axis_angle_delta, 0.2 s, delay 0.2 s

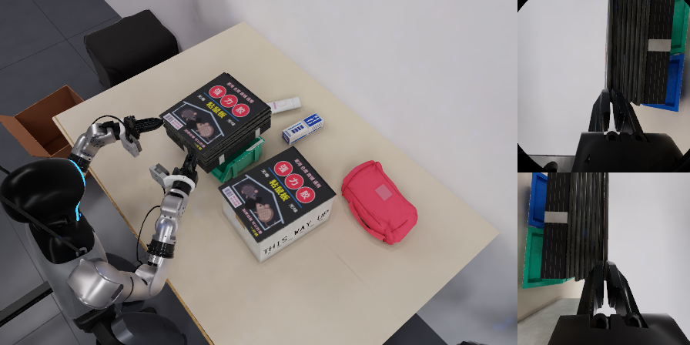R 356 90 174, 74 68 -2, 1 1 100, 3. L 333 239 174, 95 -32 -1, -1 0 -100, 4. Camera 90 -581 1151, 32 45 -84, 82 -58 0

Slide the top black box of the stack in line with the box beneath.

right position: 0.4 0.6 0.3; rotation: 0.39 -0.13 0.91 1.4; gripper: 0.3
left position: 0.8 0.6 0.1; rotation: 0.14 -0.09 0.99 2.6; gripper: 0.4
